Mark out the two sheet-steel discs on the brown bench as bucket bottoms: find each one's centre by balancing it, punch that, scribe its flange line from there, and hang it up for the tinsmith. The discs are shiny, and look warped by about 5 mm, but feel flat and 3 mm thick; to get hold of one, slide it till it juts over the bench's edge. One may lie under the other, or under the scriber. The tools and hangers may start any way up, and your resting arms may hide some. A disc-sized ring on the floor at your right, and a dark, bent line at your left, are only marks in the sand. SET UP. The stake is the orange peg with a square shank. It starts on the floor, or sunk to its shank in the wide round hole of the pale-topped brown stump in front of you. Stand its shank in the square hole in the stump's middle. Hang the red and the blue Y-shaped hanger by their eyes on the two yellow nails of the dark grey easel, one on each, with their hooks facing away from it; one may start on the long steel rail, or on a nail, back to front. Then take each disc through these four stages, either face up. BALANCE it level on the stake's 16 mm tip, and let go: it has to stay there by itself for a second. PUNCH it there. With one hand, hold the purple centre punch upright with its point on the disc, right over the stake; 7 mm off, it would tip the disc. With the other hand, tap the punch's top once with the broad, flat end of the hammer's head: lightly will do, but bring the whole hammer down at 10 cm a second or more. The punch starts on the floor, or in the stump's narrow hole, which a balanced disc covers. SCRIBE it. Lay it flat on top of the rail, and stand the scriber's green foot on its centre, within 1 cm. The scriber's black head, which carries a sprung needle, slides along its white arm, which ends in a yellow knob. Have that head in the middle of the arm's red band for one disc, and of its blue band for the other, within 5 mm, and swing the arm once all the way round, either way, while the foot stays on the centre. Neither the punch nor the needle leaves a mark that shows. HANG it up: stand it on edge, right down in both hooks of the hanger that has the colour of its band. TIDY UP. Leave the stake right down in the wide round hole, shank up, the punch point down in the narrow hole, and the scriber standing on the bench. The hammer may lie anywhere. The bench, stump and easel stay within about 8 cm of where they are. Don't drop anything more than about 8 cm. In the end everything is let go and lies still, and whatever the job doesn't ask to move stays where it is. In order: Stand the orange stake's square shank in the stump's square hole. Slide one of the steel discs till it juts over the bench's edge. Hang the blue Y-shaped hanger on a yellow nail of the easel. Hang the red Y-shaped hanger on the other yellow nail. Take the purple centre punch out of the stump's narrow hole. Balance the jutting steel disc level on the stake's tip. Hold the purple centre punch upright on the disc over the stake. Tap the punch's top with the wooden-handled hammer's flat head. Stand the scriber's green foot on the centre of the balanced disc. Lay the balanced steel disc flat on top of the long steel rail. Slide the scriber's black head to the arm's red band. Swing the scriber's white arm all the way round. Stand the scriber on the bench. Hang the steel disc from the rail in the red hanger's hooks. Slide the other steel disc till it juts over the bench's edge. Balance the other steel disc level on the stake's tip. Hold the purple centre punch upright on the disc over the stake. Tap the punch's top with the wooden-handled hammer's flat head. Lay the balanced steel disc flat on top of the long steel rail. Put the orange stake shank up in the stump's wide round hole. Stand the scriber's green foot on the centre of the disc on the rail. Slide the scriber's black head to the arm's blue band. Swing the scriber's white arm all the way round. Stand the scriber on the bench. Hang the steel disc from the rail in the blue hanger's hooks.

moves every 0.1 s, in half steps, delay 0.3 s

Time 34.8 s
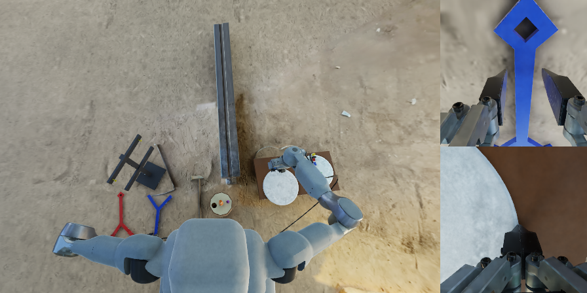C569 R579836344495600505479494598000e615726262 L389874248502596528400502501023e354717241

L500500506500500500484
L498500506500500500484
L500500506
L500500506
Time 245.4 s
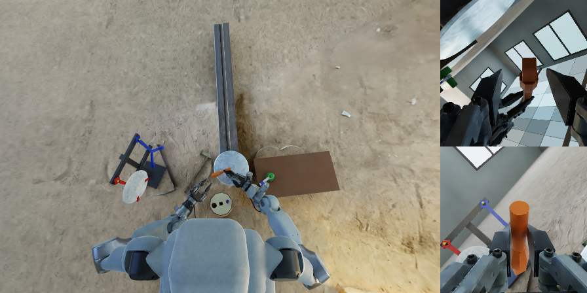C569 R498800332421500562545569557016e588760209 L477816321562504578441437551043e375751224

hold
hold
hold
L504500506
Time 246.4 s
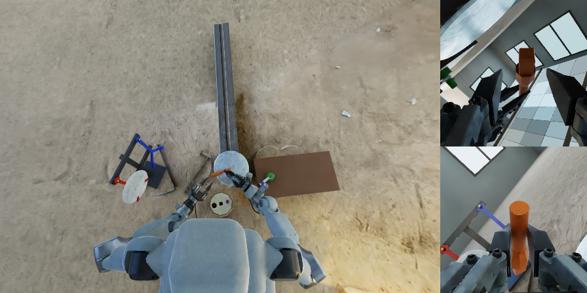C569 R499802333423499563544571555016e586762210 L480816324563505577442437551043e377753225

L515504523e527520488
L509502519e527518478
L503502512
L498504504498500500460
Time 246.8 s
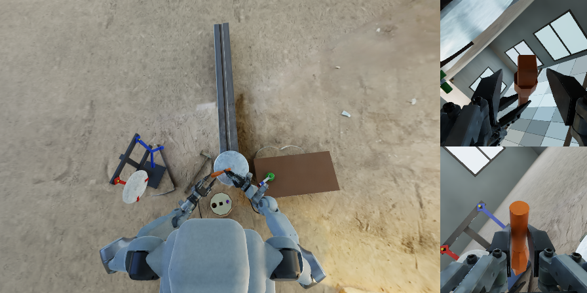C569 R499802333423499563544571555016e586762210 L483816329563504578441437551043e381757223

L500504502498502500460
L500502502500500500469e506504494
L500500502500500500483e507504492
L500502500500500500483
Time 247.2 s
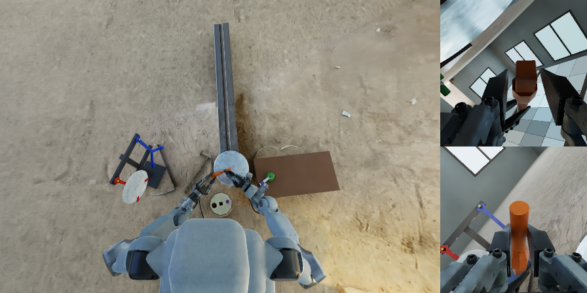C569 R499802333423499563544571555016e586762210 L484816331563505578441438551018e384759221

L500502500500500500483
hold
hold
hold
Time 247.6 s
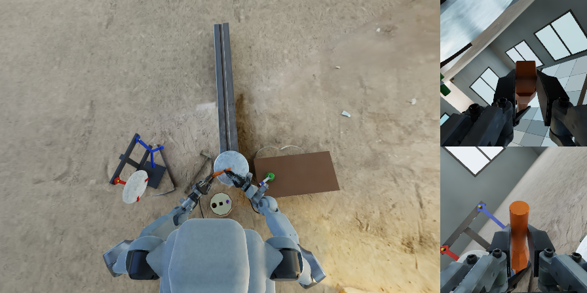C569 R499802333423499563544571555016e586762210 L484816331563504578441437551018e385759220

hold
R500500500500500500527
R500500500500500500527
R500500500500500500523
R500500500500500500508 L502496500
L502496500
L502496500
hold
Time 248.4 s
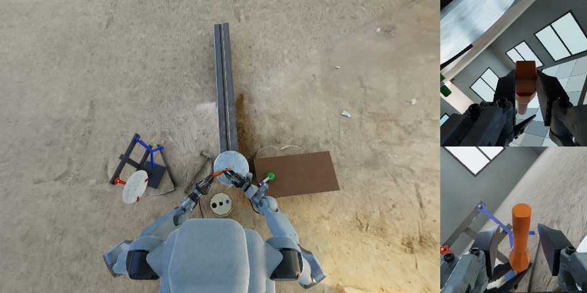C569 R499802333423499563544571555040e586762210 L484817331563505578441437551018e385759220

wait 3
R509500491
R519500485
R546504469500500496500
R568504458502500492500 Le517508477
R592512466501498476506 L500498496506504504490e517508477
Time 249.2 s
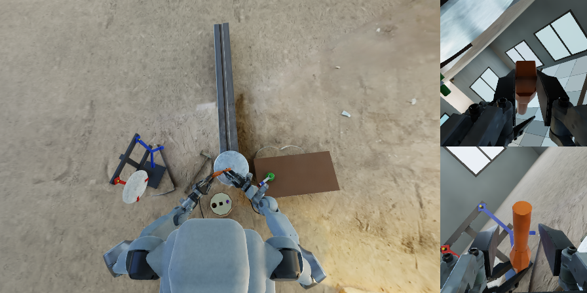C569 R500802332422499563544571555041e588760208 L484816331563505578441437551018e385759219

R605518477502498462506 L498496494510504505490
R616516489503496454505 L495498488523512513490
R614516489503494452500 L497496478535518520490
R616516493503494452500 L495500476540520524490
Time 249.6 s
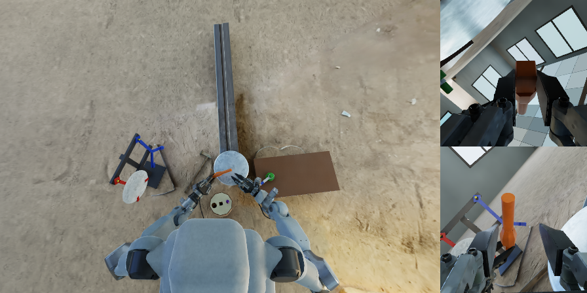C569 R517804326422511562554562557046e599750204 L485815330564503576444434550018e386760218

R616516491503496452500 L496498474540520524490
R616520489503496452500 L497498476540522524490
R614518489503494452500e542418501 L497498476540522524490
R614518491503494452500e536422502 L497496478540522526490e477486544
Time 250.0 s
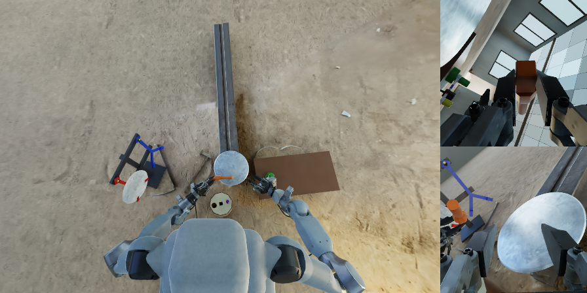C569 R541808324428535560570539560047e613733204 L485813324575493566461415535018e385759221

R614516491503496454500 L497496476540520526490e475482544
R596514490502498460500 L499496476542522523490
R578514491500498468500 L500496474542522523490
R550508493501498480500 L497496478542520523490
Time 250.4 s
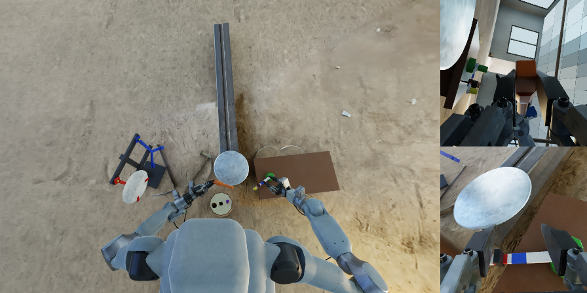C569 R561811322440554559576516563047e620719205 L485811319585489552478404516018e382757227

R534506496501498486500 L497494478542520523490
R516504497500500494500 L499494478540522524490
R506500502 L499490478542522523490
L501488480542522523490
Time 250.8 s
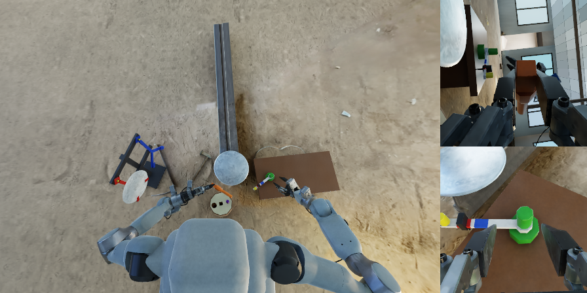C569 R575813321451565558576499565047e623710205 L485810312594491533496401484018e377753234

L503488478542522523490
L501488478544520523490
L501488478544520523490
L503488476542522523490
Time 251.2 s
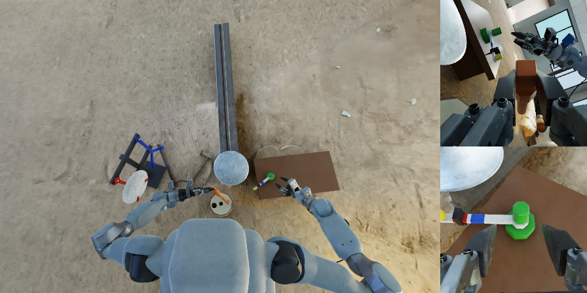C569 R575813321451565558576499565047e623709205 L485809307599501515507411455018e372748238

L503486478541522521490e480474503
L503486480543522521490e480474501
L501486484543520521490
L501484482543520521490
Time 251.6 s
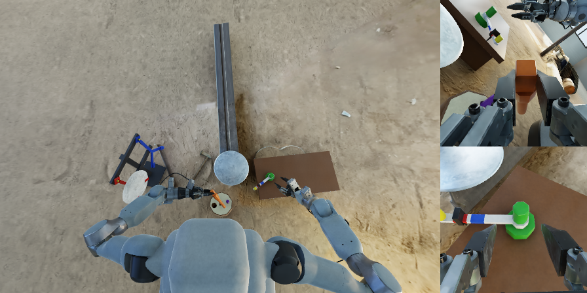C569 R575813321451565558576499565047e623709206 L485808300599515501511430429018e367742241

L503484480543520521490
L505484478543520521490
L505482478543522521490
L505482478543522521490
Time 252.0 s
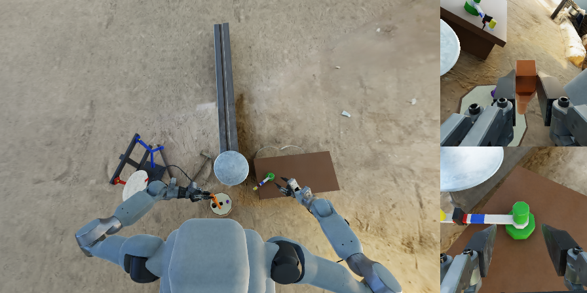C569 R575813321451565558576499565047e623709206 L484806295595532493508457410018e363735241

L505482480541520521490
L505492480535518518490
L507498484531516514490
L506514494519508509490
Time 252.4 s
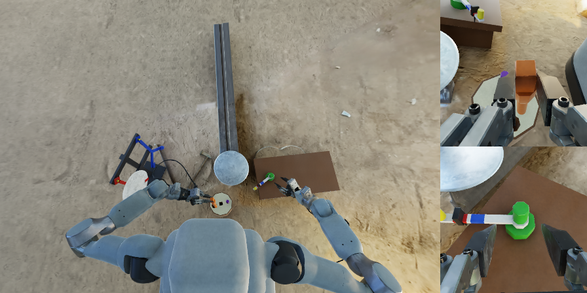C569 R575813321451565558576499565047e623709206 L483805290586550491498486401018e359729241

L504522502508502502490
L500524508
L498520508
L500512508
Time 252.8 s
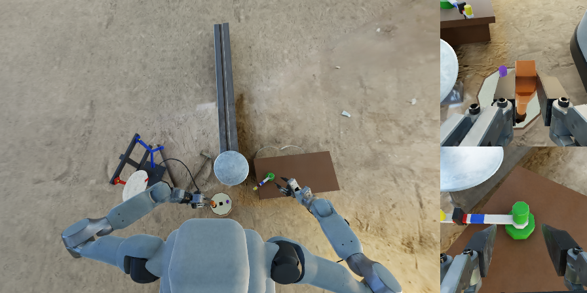C569 R575813321451565558576499565047e623709206 L484806287582556491490499400018e358726241

L500506508
L500504508
L500502506
L500502506
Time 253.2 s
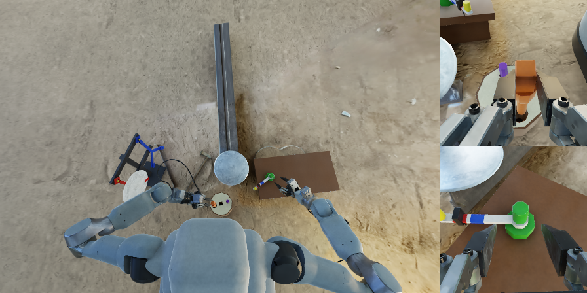C569 R575813321451565558576499565047e623709206 L484809287582556491490499400018e359728241

L500502506
L500502506
L500500504
L500500504
hold
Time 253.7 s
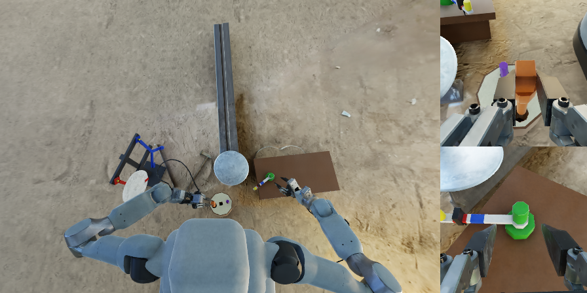C569 R575813321451565558576499565047e623709206 L484809288582556492491499400018e359728241

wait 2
L500502500
L500506500
L502514500500500502490
L502518500
R496506504500500500490 L502524498
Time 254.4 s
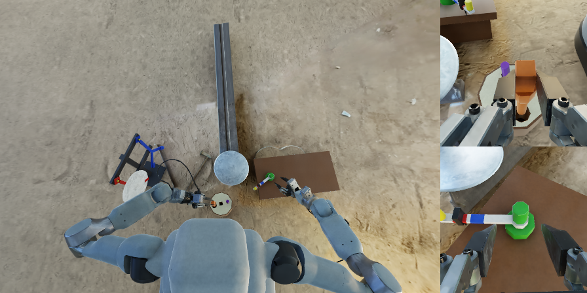C569 R575813321451565558576499565047e623709206 L484809288582556492491500400018e359728241

R493514510500500500490 L500528496
R484528525500498500493 L500538496
R478540535 L500548496
R476538538 L500556496
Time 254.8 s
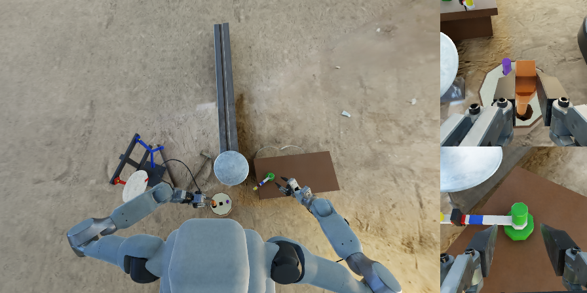C569 R575814322452565558576499564040e623712207 L485814289582557493491500400018e361731242

R476534534 L498558494
R478526525 L498550496
R481522519 L498542496
R487514511 L500528498
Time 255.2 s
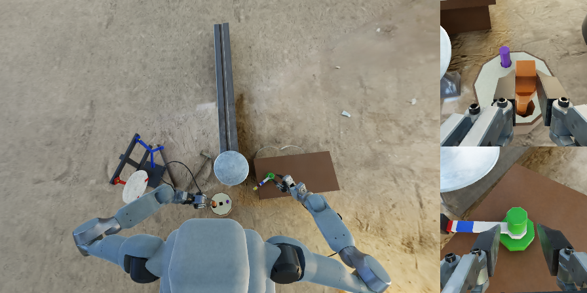C569 R572821328452565558576499565039e622719211 L485822289582557493491501400018e363735242

R490510507 L500520496
R494504502500500502461 L500510496
R496504498500500502461 L500504496
R498502496500500500472
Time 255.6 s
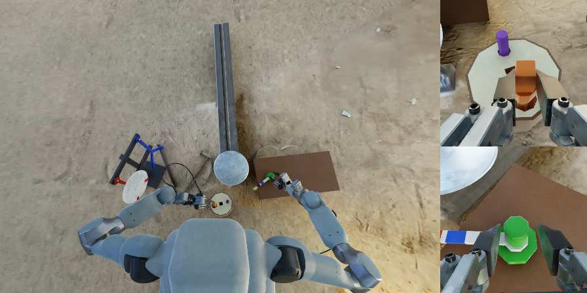C569 R569824332451565558576498565039e619726213 L485829289582557493491500400018e365738243

R500502498500500500479
R500502498500500500479
R500502498500500500479
R500502500
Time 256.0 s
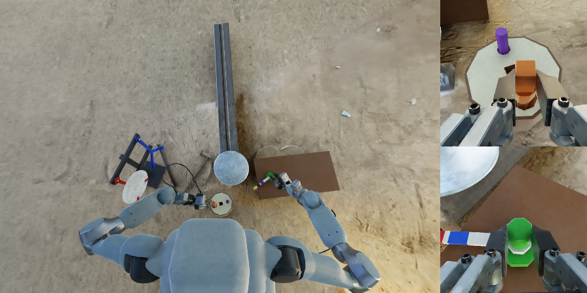C569 R568824332451565558576499565022e619727213 L485829288582557493491500400018e365739243

R500502500
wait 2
L500506500
L500512500
L500512500
L500512500
L500514500
L500512498
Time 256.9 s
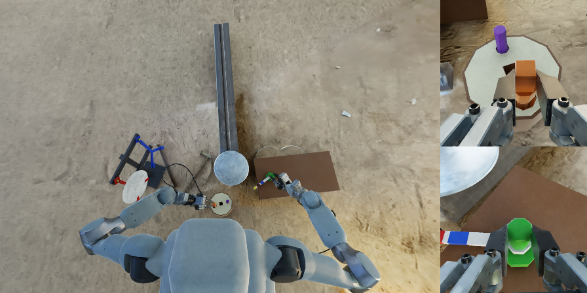C569 R568824332451565558576499565022e619727213 L485831288582557492491500400018e366739243

L498514498
L500514500
L500514500
L500512500
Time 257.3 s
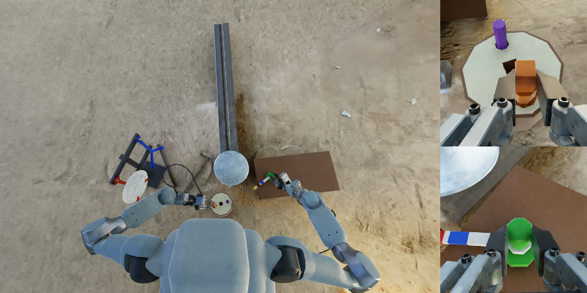C569 R568824332451565558576499565022e619727213 L485833288582557493491500400018e367740243

L500514500
L500512498
L500514498
L500514500
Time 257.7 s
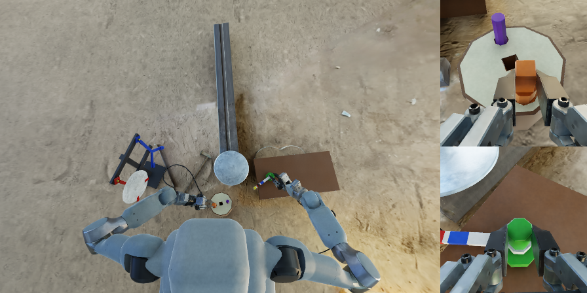C569 R568824332451565558576499565022e619727213 L485835288582557492491500400018e367741243

L500512500
L500512500
L500514498
L500512498
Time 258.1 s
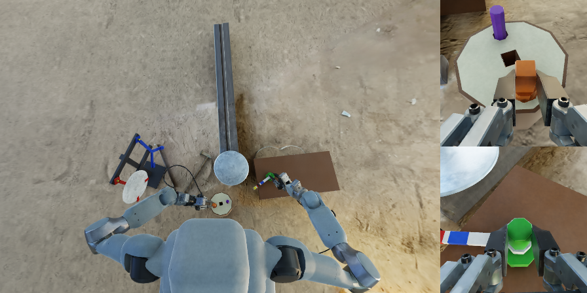C569 R568824332451565558576499565022e619727213 L485838288582557493491500400018e369743243

L500508500
hold
hold
hold
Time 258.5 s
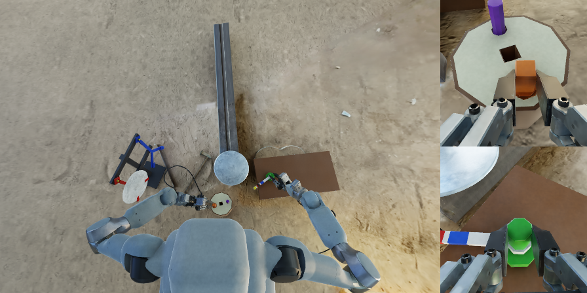C569 R568824332451565558576499565022e619727213 L485840288582557493491500400018e369744243

hold
R502490500 L500500500498500502517
R502476500 L500500500498500502517
R488450503500496498490 L502498500500500500515
R470428508502492500490 L502498500500500500505
R425442519502478498490 L490492501
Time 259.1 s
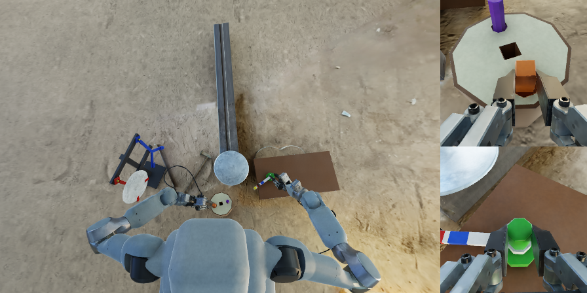C569 R570824331452566558576499564022e620725213 L485840288581558492491499400029e369744243

R391472523502466496490 L478486501
R364482531504458498490 L456474507498498500500
R360486537504458496490 L443464516494496498500
R360488541504458496490 L452476529482488493500
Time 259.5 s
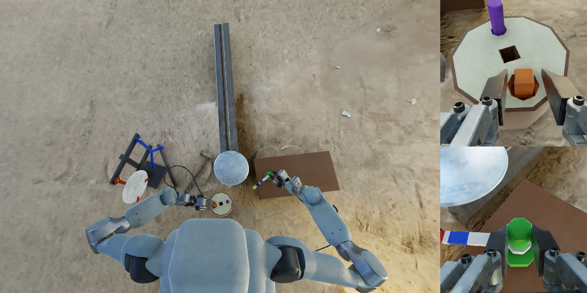C569 R559817333447568550567498574022e621725218 L483839288582557492491499400033e368742243

R360488541502458496490 L468490538471482488500
R362488541502458496490 L475504546465478486500
R362488541504458496490 L473510552461476488500
R382498533502464496490 L473512554459476489500
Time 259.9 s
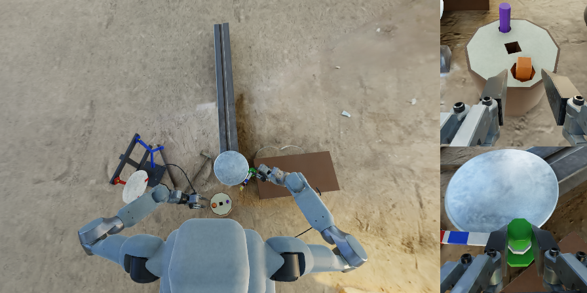C569 R535817338438571535545495589022e615737231 L476833290585552491496489401033e366739243

R401506526502470496490 L475510552461476486500
R447518517502482498490 L475512550461474486500
R477522509500492500490 L475512550459474487500
R498522502 L475510550459476487500
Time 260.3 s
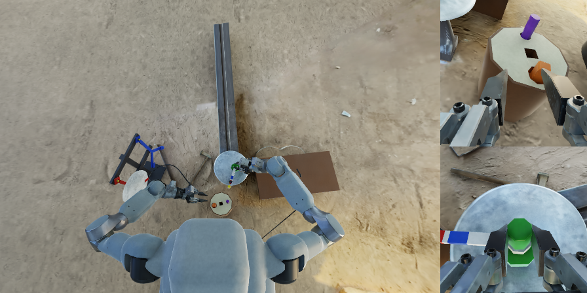C569 R509818344434574517517493598022e604748251 L473833300592538492510458410033e371745246

R496510500 L477510552461476486500
R494500500 L477510550461474486500
R494496500 L477510548459474487500
R494494500 L477508548459476487500
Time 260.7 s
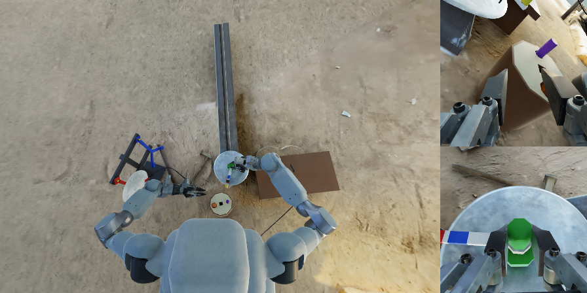C569 R507823345434574515514493599022e600750256 L470834309597526499517432429033e377750249

R494494500 L477508550459476485500
R496494500 L477506550459476485500
R496494500 L477508548459476487500
R496496500 L477506548461476486500
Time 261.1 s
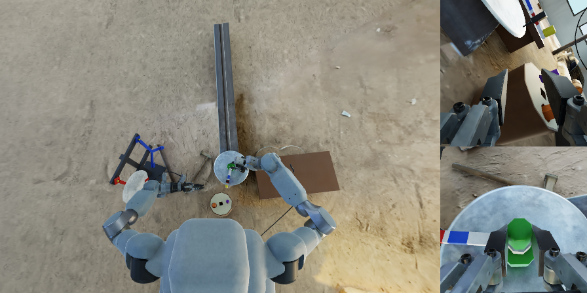C569 R506823345434574514514493599022e599750256 L467834316598517508519415452033e382755251

L479506545463476484500
L482504537467480488500
L484504531473484490500
L489502521484488493500
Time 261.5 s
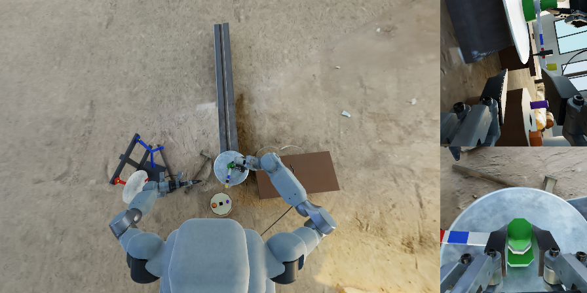C569 R506822345434574515514493599022e599750256 L463835326597509522513402485033e387758253

L493506510488492497500
L496502504494496498500e492494506
Le493492508
L500504496
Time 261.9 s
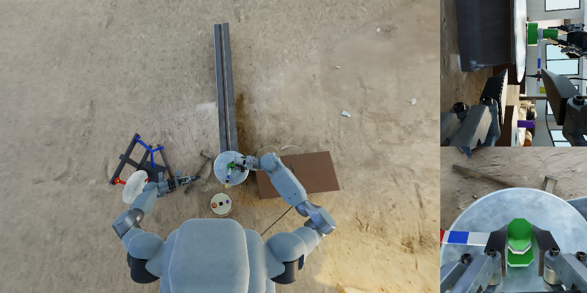C569 R506822345434574515514493599022e599750256 L462835331595508529508400498033e389760253

hold
L496500502
hold
hold
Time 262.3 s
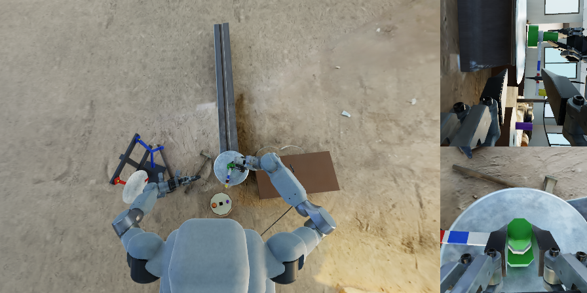C569 R506822345434574514514493599022e599750256 L462836331595507530508400500033e389759253

hold
hold
hold
hold
